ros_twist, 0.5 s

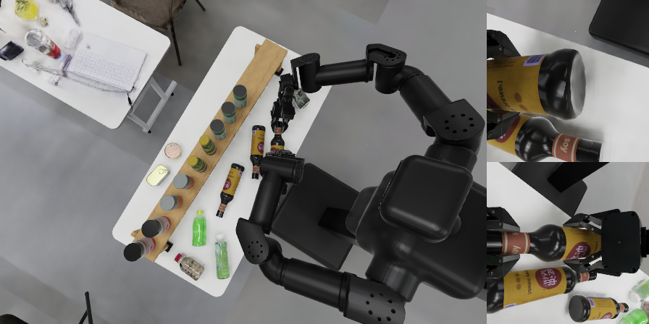R 412 -161 88, -25 58 -77, 89 46 5, 30. L 360 -58 67, 21 -28 -94, 89 46 6, 62. Camera 397 176 1124, 7 -12 -99, -86 -51 0

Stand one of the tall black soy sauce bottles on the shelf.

right_twist: {linear: {x: 0.037, y: 0.018, z: 0.147}, angular: {x: -0.37, y: -0.53, z: 0.31}}
right_gripper: {position: 0.008}
left_twist: {linear: {x: 0.027, y: -0.013, z: 0.081}, angular: {x: -0.38, y: -0.53, z: 0.31}}
left_gripper: {position: 0.038}
